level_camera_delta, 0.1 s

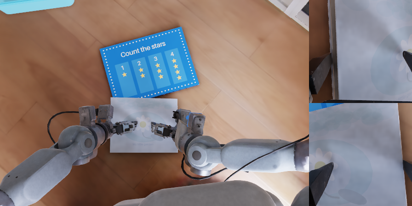R 34 1402 184, -35 86 38, 92 38 -3, 94. L -101 1399 188, 38 87 30, 92 -39 -1, 93. Camera 1438, 0 98 18, 100 0 0

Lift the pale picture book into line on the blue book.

R491486502500499502497 L508488501501501498498
